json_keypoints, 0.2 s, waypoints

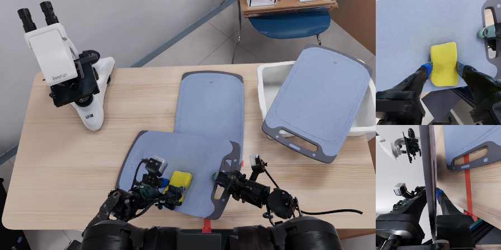R 212 -30 140, 46 79 -41, -15 -39 -91, 7. L 192 85 123, 37 -55 -75, -44 -81 38, 51. Camera -3 1 994, 40 5 -91, -1 -100 -6
{"right": {"points": [156.5, -123.9, 189.5, 214.1, -24.4, 152.6, 210.0, -34.8, 128.0]}, "left": {"points": [147.8, 151.6, 212.5, 176.4, 56.5, 136.3, 207.8, 114.2, 109.3]}}

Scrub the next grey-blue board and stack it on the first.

{"right": {"points": [156.6, -124.0, 189.4, 213.7, -25.8, 149.5, 210.7, -33.5, 131.2]}, "left": {"points": [135.4, 122.8, 222.9, 167.3, 40.0, 140.8, 182.6, 63.0, 129.0]}}
